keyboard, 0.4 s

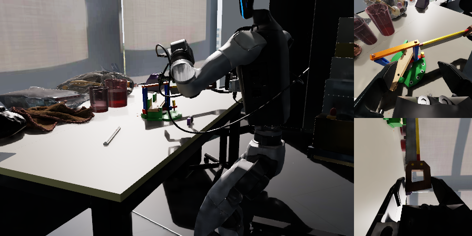R 154 212 1382, -99 0 15, 0 -100 2, 52. L -18 185 1179, -23 58 78, 96 0 29, 81. Camera 312, 0 26 97, 100 0 0

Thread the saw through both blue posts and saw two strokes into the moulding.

R> d10 w7 e1 l1 x40
